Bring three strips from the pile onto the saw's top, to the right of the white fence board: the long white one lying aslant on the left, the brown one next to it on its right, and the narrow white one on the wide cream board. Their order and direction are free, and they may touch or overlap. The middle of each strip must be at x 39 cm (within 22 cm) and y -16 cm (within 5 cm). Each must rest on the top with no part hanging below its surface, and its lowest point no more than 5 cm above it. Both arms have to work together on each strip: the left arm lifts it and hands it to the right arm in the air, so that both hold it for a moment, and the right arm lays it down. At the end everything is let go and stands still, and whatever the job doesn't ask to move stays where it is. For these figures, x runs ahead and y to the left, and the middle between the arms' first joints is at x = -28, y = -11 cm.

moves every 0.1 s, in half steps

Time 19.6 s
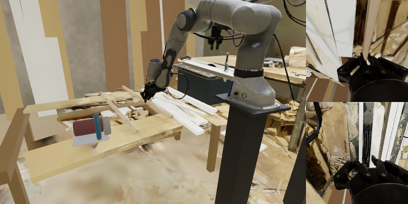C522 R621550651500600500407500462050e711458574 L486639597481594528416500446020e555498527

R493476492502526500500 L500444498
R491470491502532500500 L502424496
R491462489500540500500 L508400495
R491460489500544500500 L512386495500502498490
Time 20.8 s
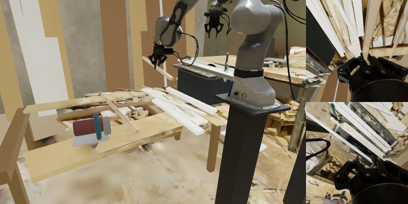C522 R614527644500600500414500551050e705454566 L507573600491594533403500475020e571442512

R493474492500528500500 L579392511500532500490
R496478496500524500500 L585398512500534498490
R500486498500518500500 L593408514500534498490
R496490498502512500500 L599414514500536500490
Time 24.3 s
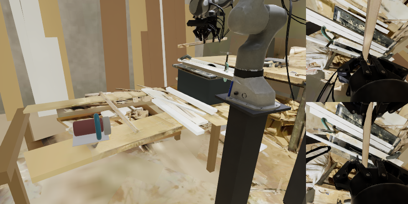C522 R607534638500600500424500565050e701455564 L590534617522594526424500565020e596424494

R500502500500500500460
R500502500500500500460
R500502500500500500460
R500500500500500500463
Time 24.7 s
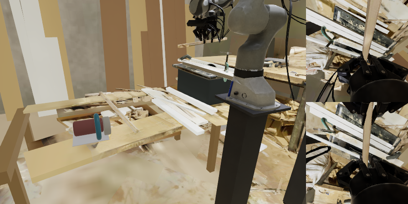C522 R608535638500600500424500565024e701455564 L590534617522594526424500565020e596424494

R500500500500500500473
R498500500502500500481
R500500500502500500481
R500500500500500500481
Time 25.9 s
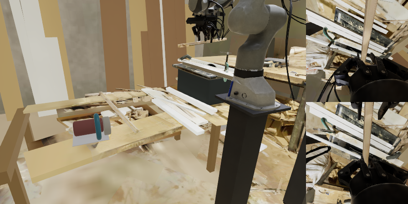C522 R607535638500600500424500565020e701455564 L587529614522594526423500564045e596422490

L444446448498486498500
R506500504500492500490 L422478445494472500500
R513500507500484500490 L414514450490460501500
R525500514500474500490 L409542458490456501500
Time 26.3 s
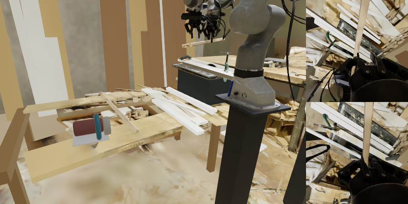C522 R609535639500600500418501558020e702454565 L571526604517595526411504545045e596420483

R531500518500466500490 L409538462492456501500
R538500524500460500490 L417540457490456501500
R542500523500456500490 L425548457490456503500
R544500525500454500490 L439568458490456503500
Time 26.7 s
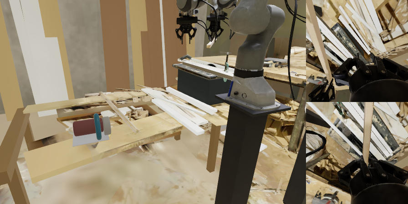C522 R617534644501600499405501530020e706452566 L554535594508597523401506512045e594420483

R542500523500454500490 L449580455490456501500
R540500523500456500490 L465598452490456501500
R540502523500454502490 L477606451490458503500
R544500523500454502490 L499618452492462503500
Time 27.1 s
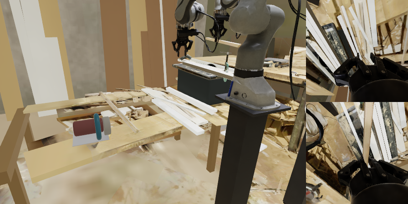C522 R625534649500600499400500496020e711450568 L548556584502599517402506480045e590423490

R544500523500454500490 L511620457494466502500
R540516523500454500490 L517620457494468502500
R538534522500454500490 L517620459494468502500
R525580516500468500490 L517618461494468502500
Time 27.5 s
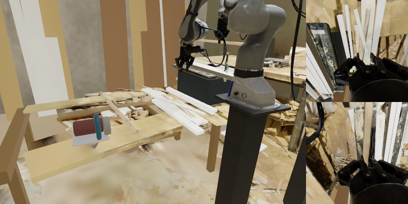C522 R633537654501600498406500466020e716449570 L551578575499599513409504459045e586428500

R511610509500482500490 L517618461494468500500
R494620500502492500490 L518608465494472500500
R494606500 L514596467496474502500
R496582500 L511576477496478502500
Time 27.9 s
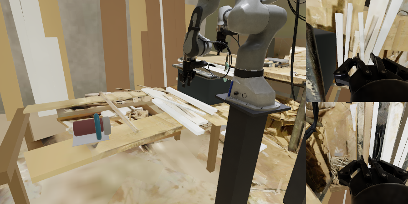C522 R634560654501600498409500459020e714456575 L555601567496600507420502440045e583440515

R496578498 L509564479496484500500
R498570502 L503544490498488500500
R498562502 L501532492500492500500
R498546502 L502516496
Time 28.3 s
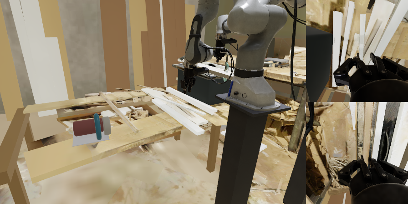C522 R634575654501600498409500459020e712463578 L556611563496600505426500433045e581447521

R498540502 L500506500
R498528502
R498522502
R498508500
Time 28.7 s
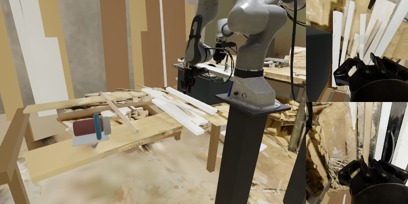C522 R634582654501600498409500459020e711466579 L557612563496600505426500433045e581448522

hold
hold
hold
hold
hold
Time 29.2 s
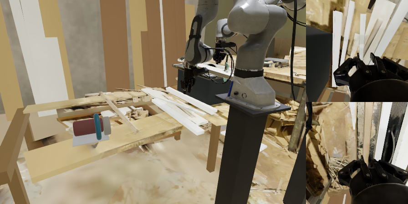C522 R634582654501600499409500459020e711466579 L556612563496600505426500433045e580448522

hold
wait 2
R500500500500500500514 L500518500
R500498500500500500510 L500538502
R500498500500500500510 L498566504
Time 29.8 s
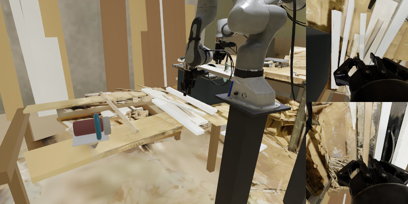C522 R634582654501600499409500459026e711466579 L557615563496600505426500433045e579450523

L496580504
R502480500 L496578504
R500460500 L498568504
R500420498 L498552506
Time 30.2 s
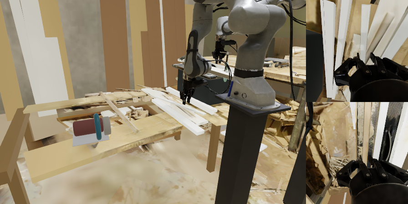C522 R634576655501600500409501459029e712463577 L556632563496600505426500433045e574466531

R497400492 L500544504
R497394490498500500521 L498530504
R499400488498500500521 L500522502
R497432490498500500519 L500508502
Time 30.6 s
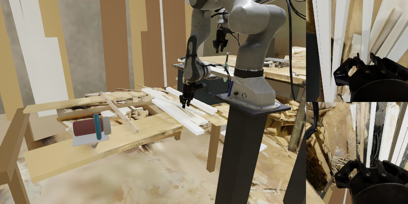C522 R633555653501600499409501459045e714454573 L556637563496600505426500433045e573471533

R498452494498500502509
R498484498
hold
hold
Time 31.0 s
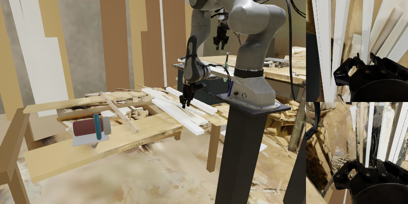C522 R633551653501600499409500459050e714452571 L556638563496600505426500433045e573472533

R496500498
hold
hold
hold
hold
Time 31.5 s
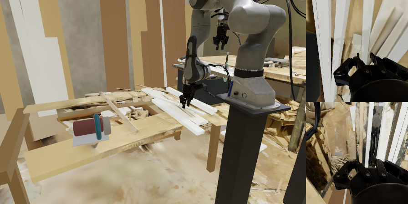C522 R633551653500600499409500459050e714452571 L556638563496600505426500433045e573472533

L500502500500500500460
L500502500500500500460
L500502500500500500460
L500502500500500500468
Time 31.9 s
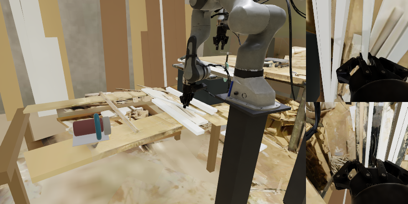C522 R633551653500600499409500459050e714452571 L556638563496600505426500433026e573472533

L500502500500500500474
L500502500500500500474
R496494498500506498500 L498490502500500500474
R492488495500514500500 L498476502
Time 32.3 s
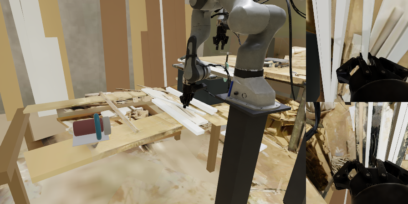C522 R632550653501600499407500462050e714452571 L556637564496600505426500433026e573470532

R483476491500526500500 L498448506
R481470489500534500500 L498426504
R475460488500540498500 L497400508
R471458486502544498500 L497386510498502500490
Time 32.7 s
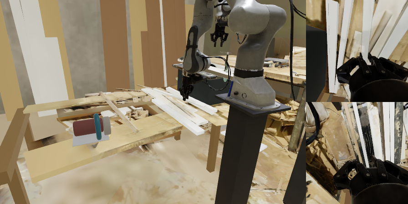C522 R628545651500600498401500484050e712451569 L555625566496600506426501433026e575460528

R473458486502544498500 L497374518498510500490
R473460486500544500500 L495370522498514500490
R475458486500546500500 L492372529498522500490
R473458488500546500500 L492372531498528500490
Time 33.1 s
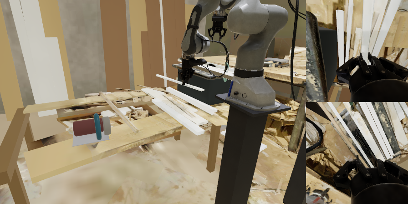C522 R622536648500600499402500518050e708451566 L554598572496600506419501441026e585440515

R473458486502544498500 L492376537498532500490
R473460486502544498500 L493378541498538500490
R475466488500540500500 L495380546498542500490
R477470489500536500500 L497380548498542500490
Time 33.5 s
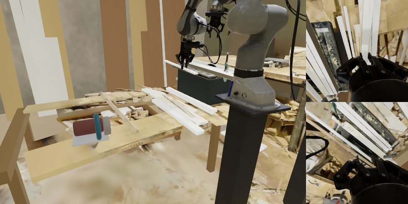C522 R616527644500600500412500547050e704451564 L552573581497600507406500466026e589428501

R484476495500530500500 L507390546498544498490
R486478495500524500500 L517398545498546498490
R490486497500518500500 L527414544500546498490
R496490498500512500500 L535422542500544498490
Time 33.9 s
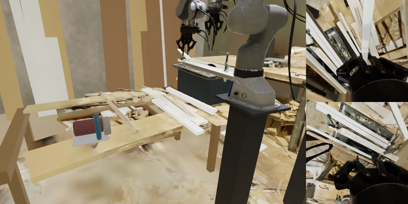C522 R613522643500600500423500563050e702452563 L555550592500600507400499504026e592424493

R498496498500506500500 L545438537498544498490
L553444537498546498490
L562456534500546498490
L566464532500544498490
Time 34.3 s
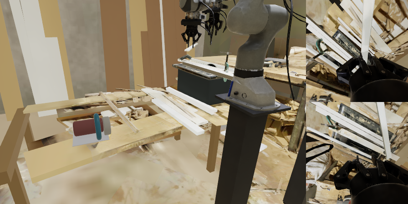C522 R612522643500600500424500565050e702453563 L565541599502600506406500533026e594423492

L564472526500540498490
L560474526500536500490
L549480521500530500490
L541486517498526498490
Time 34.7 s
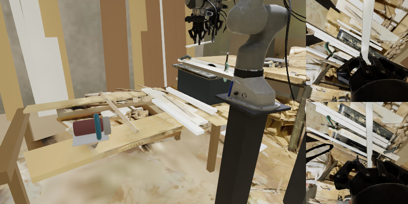C522 R612522643500600500424500565050e702452563 L577536604503600506418499557026e596423493

L527490512498518498490
L521490511500512498490
L514492503500506500490
L508494499
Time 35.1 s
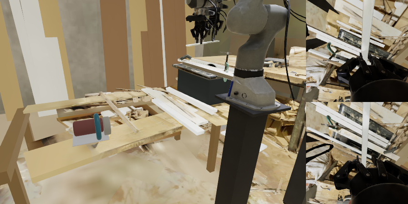C522 R613522643500600500424500565050e702452563 L581535607504600505424500565026e597424494

L502496498
L502496498
L502496498
L504496498
L504496498
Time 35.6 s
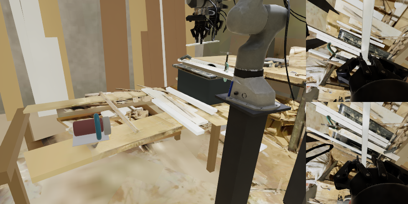C522 R613522643500600500424500565050e702452563 L581534606504600505424500565026e597424494

hold
hold
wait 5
R496520500
R492538499
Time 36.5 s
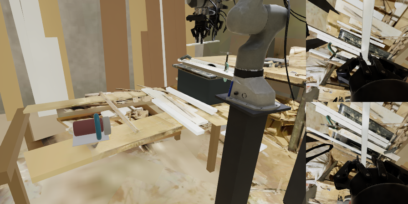C522 R612524643500600500424500565050e701453563 L581534606504600505424500565026e597423494

R483560491
R479568485
R477548479
R479526481
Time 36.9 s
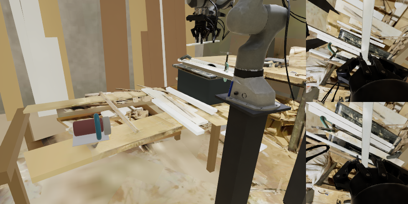C522 R608536640500600499424500565050e700455563 L581534606504600505424500565026e597423494

R489502491
hold
R504500504
hold
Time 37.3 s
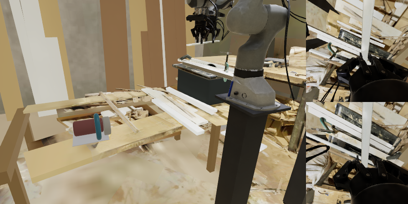C522 R607536639500600500424500565050e699455563 L581534606504600505424500565026e597423494

hold
hold
R500502500500500498460
R500502500500500498460
